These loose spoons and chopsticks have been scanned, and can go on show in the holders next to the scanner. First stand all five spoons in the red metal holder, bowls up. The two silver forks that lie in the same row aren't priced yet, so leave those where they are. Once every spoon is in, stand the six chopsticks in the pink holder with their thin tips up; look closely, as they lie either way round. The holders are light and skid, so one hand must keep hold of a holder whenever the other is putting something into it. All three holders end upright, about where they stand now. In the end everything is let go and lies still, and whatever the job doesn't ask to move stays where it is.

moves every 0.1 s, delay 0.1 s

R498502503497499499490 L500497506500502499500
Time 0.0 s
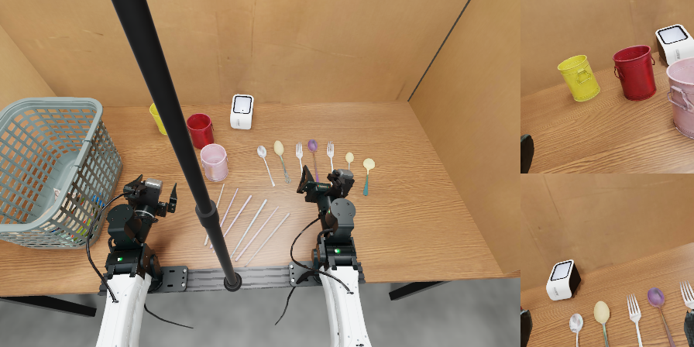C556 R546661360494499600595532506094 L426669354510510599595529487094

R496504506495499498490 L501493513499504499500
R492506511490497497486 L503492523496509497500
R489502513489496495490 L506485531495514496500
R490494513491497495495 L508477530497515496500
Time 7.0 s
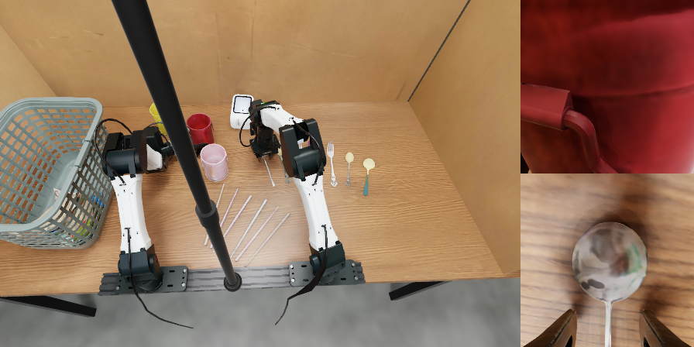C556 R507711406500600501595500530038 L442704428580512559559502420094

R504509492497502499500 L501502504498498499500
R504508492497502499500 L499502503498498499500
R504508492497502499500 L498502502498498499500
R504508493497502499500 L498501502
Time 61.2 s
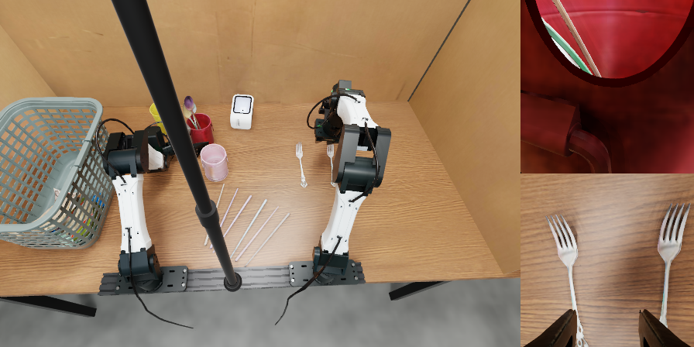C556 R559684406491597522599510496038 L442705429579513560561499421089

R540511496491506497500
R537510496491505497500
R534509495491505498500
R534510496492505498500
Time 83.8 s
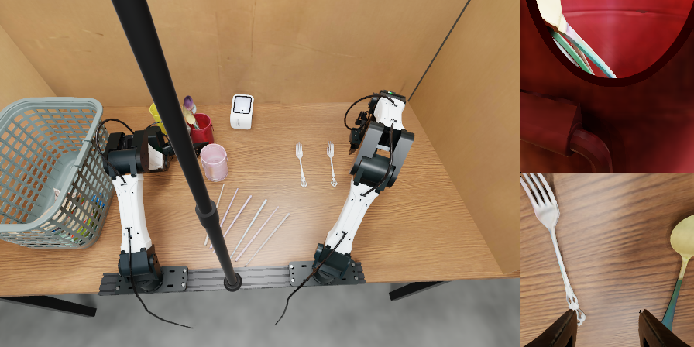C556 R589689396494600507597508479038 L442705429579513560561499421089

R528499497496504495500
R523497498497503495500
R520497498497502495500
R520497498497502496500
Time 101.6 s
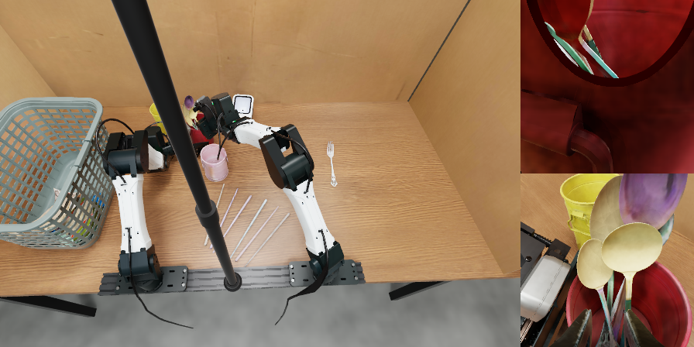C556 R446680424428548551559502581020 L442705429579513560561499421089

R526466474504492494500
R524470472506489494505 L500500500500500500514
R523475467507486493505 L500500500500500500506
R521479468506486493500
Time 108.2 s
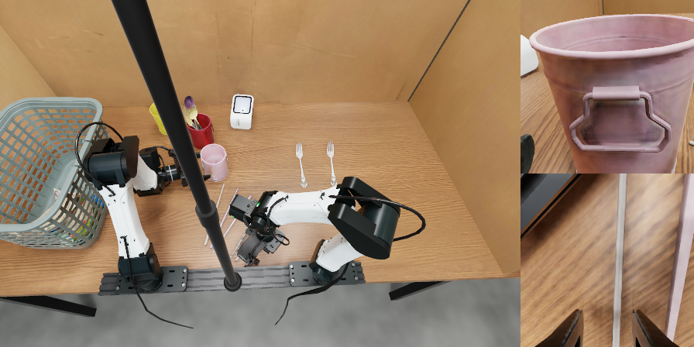C556 R504708320499600498422500562030 L452699390592511537536506407094

R500508501 L515517502493499500500
R500508501 L514515503494500500500
R500507501 L512515503494500500500
R500506501 L512514504495500500500
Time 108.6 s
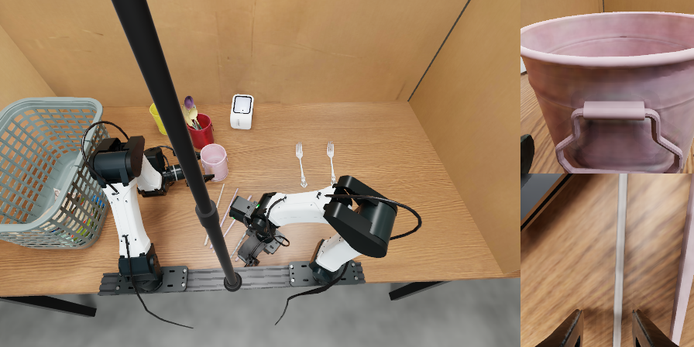C556 R504710320499600498422501563030 L455700390592511537537503407094

R499504501 L512512505497500500500
R499503501 L511512505497500500500
R499503501 L508512504497500500500
R499503501 L506511504497500500500
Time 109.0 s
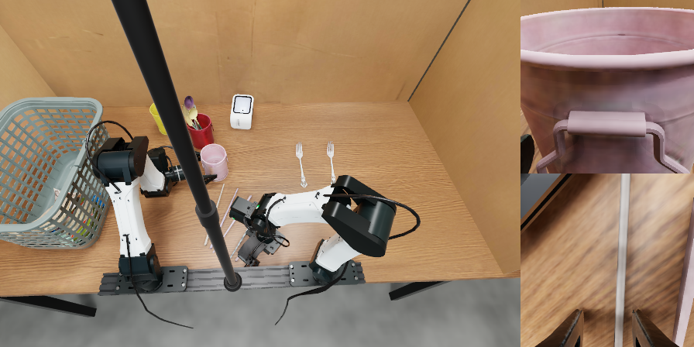C556 R505711320499600498422501563030 L457701391592511537537502407094

R499502501 L505510504
L505510504
L505510504
L504508502
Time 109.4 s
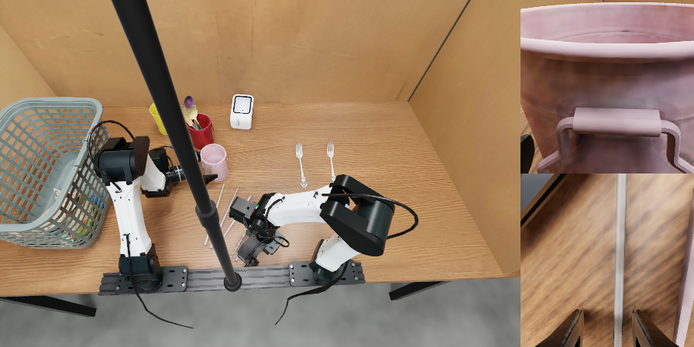C556 R504711320500600498423501564030 L458702391592512537537501407094

L502505501
L501502501
hold
hold
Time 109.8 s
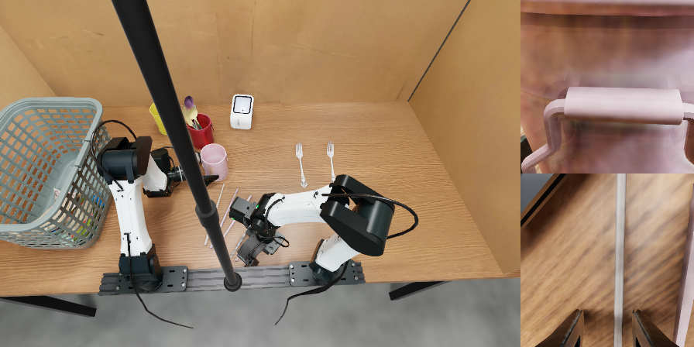C556 R504711320500600498423501564030 L458704392592512537537500407094

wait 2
R500503501
R500505501
R500505500
R500505500
R500504500
R501505500
R500505500
R501505500
R501504500
R501504500
R501505500
R501505500
R501504500
R501504500
R501505500
R501504500500499499495 L500500500500500500495
R501504500500499499495 L500500500500500500495
R502504499500499499490 L500500500500500500490
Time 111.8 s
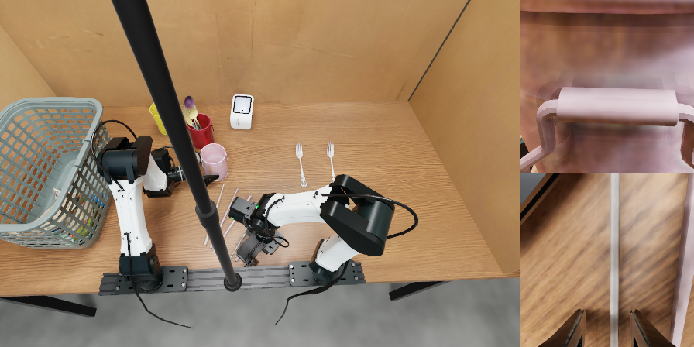C556 R504711320499600499423500564027 L458704392592512536537500407091

R502504499499499499490 L500500500500500500490
R503504499499499499490 L500500500500500500490
R503504499499499499491 L500500500500500500495
R503504499499499499493 L500500500500500500495
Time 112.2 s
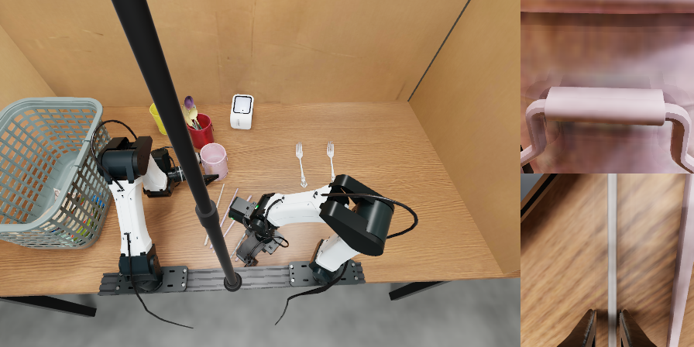C556 R504711320499600499423500564010 L458704392592512536537500407088

R503504498499499499495 L500500500500500500495
R503504498499499499495 L500500500500500500505
R503503498
R503503498
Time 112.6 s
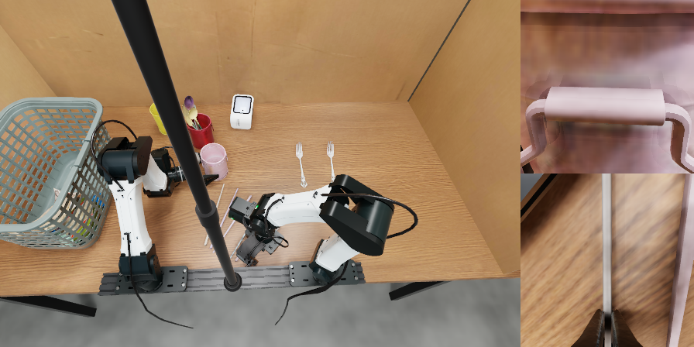C556 R504711320499600499423500564004 L458704392592512536537500407088

R503504498
R503497499499499499505
R503491498
R502478499
R500468500
R493469501500499504500
R488470502500498506500
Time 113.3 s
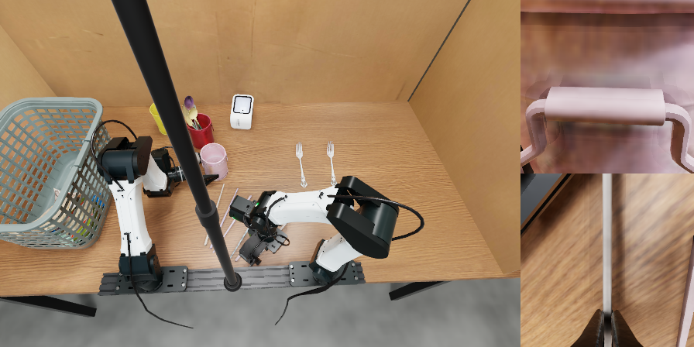C556 R507707320505600500424504565005 L458704392592512536537500407088

R487471501500498506500
R487472502500498507500
R487474502500498507500
R488476501500499506500
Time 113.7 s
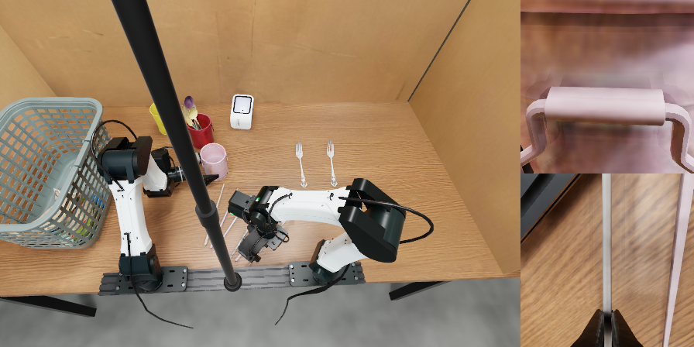C556 R507701320505600500424504565005 L458704392592512536537500407088

R489478501500499506500
R489480501500499506500
R489480500500498506500
R489480500500498506500
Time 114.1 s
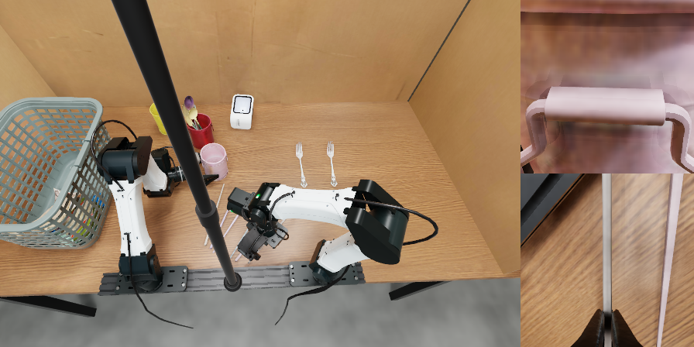C556 R506697320505600500424504565004 L458704392592512536537500407088

R490481500500498506500
R490484501500499506500
R490486500500499506500
R491487500500499506500
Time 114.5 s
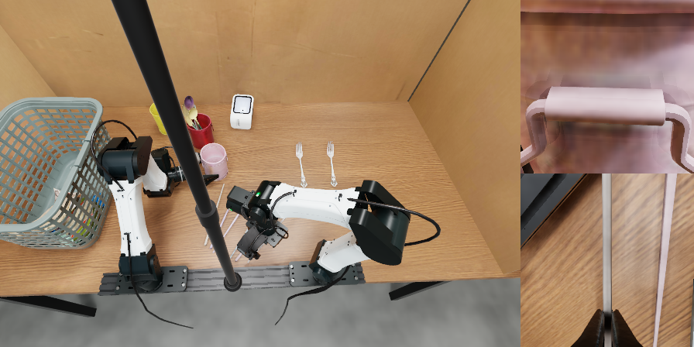C556 R506696320504600500424503565004 L458704392592512536537500407088

R491488500499499506500
R491488500499499505500
R491488500499499505500
R492490500500499505500
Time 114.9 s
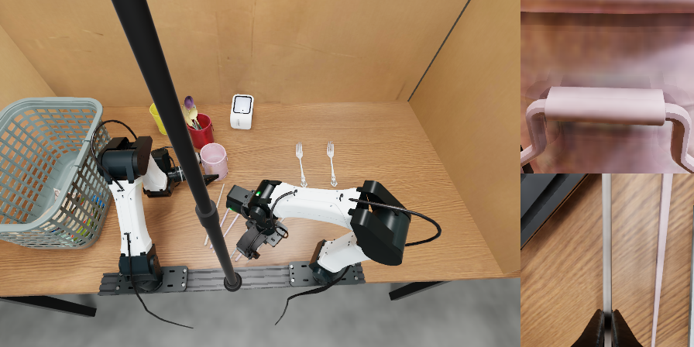C556 R505694320502600500424502565004 L458704392592512536537500407088

R496494500500499503500
R499498499
hold
hold
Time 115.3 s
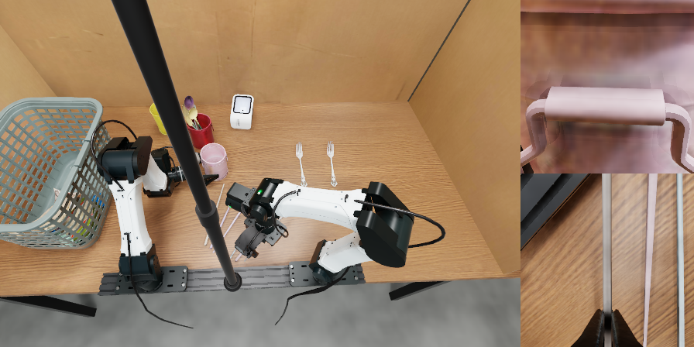C556 R504692320500600500423500564004 L458704392592512536537500407088

hold
R497497504500502502500
R495495508500504503500
R489489517501509508500
R486486525501513511500
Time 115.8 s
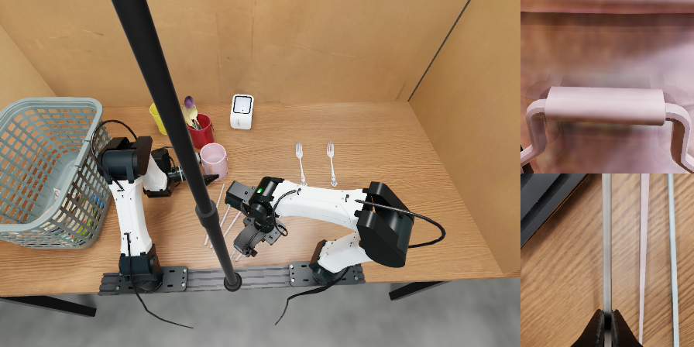C556 R503691321497600500424498565004 L458704392592512536537500407088

R483482530501517513500
R480480533501518515500
R486487523500514511500
R486488522499515511500
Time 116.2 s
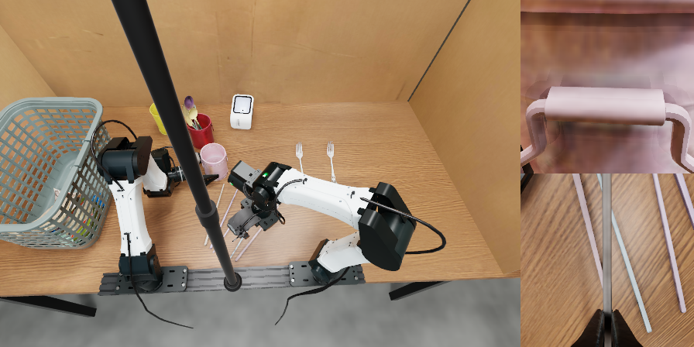C556 R497685331483599503435487575004 L458704392592512536537500407088

R484486526498517512500
R486489522499515510500
R485489523498516511500
R484488526498518512500
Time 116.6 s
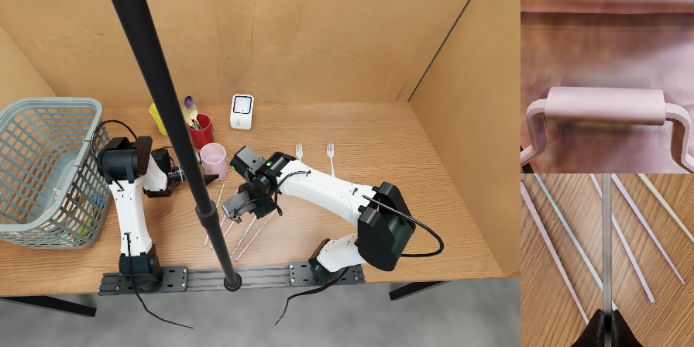C556 R492679338471596507449479583004 L458704392592512537537500407088

R487490523498515510500
R487488523498516511500
R484487527498518513500
R487489523498515510500
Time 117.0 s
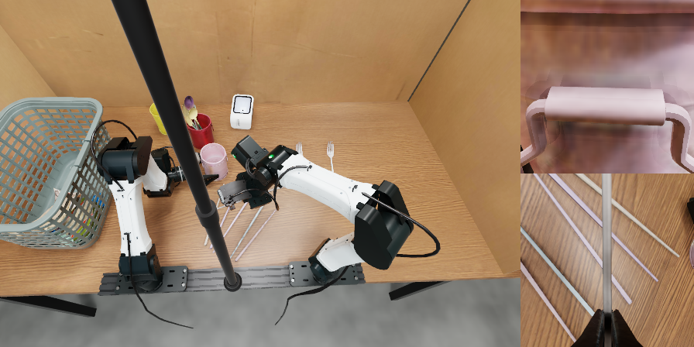C556 R488675345462592512462473589004 L458704392592512537537500407088

R487489524497516510500
R485487528497518513500
R488490524497516510500
R488489525496517511500
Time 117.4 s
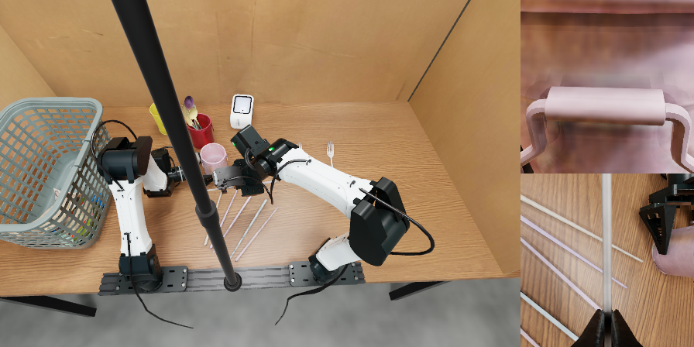C556 R483670353452586518478468592004 L458704392592512536537500407088

R485487529497519513500
R489490525497516511500
R489489525496517511500
R486487530497519513500
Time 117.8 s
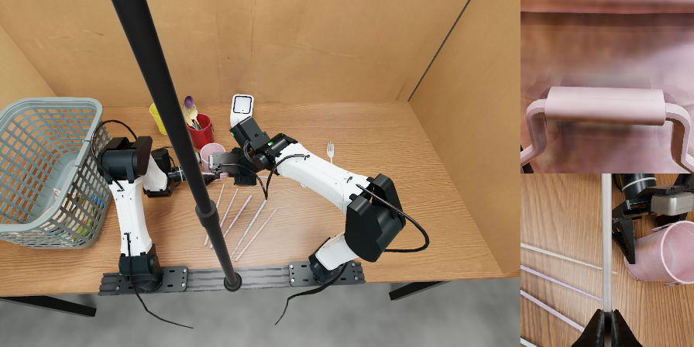C556 R478665359446580525495467594004 L458704392592512537537500407088

R489490526497516511500
R490490527496517511500
R488488532497519513500
R490490527497516511500
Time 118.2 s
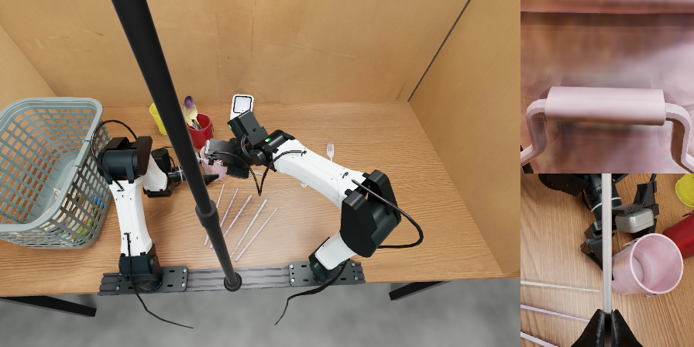C556 R473660366439573532511468594004 L458704392592512537537500407088

R492490528497518511500
R490488534497521512500
R486486542498524515500
R486488543497525515500
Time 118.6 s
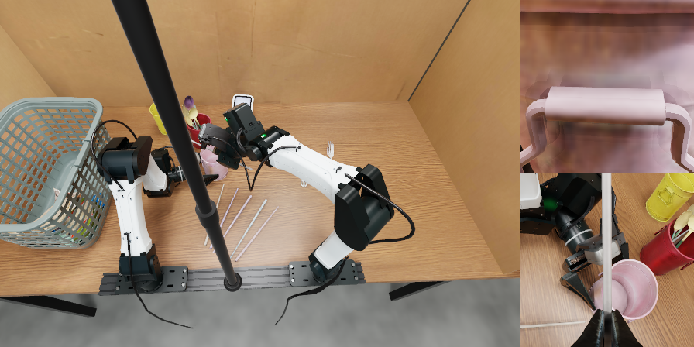C556 R467654374434564541528471591004 L458704392592512537537500407088

R487492542497526516500
R487494542497526516500
R487495541497526516500
R485496540497526516500
